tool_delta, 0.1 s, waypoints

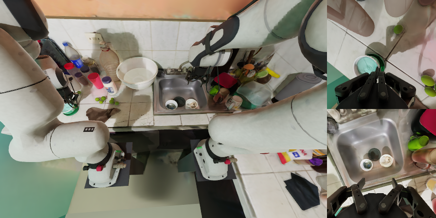R 241 540 546, 0 100 0, 97 0 -23, 88. L -662 665 448, -15 98 -12, 78 20 60, 3. Camera 882, 3 85 53, 100 -3 0

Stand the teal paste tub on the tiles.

R500500500500500500501 L498491451499500499497
